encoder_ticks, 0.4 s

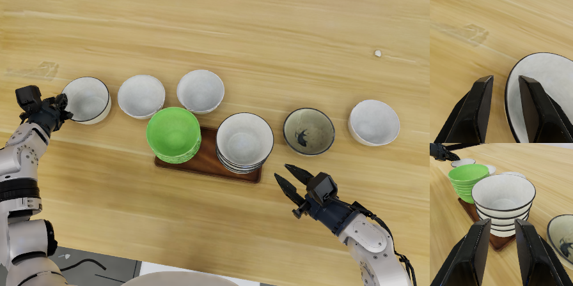R joints 17 -63 -2 -28 54 19 29, 268 -127 146, 61 73 -33, 76 -65 -2, 23. L joints -24 47 4 37 -50 35 -2, 387 385 66, 82 20 -53, 35 -92 19, 24. Camera 123 -20 693, 32 5 -95, 15 -99 0
2237,1333,2022,1724,2663,2266,2382,23,1774,2582,2090,2472,1484,2448,2020,24

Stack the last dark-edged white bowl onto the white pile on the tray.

2237,1333,2022,1724,2663,2266,2382,24,1769,2566,2082,2506,1497,2414,2003,0
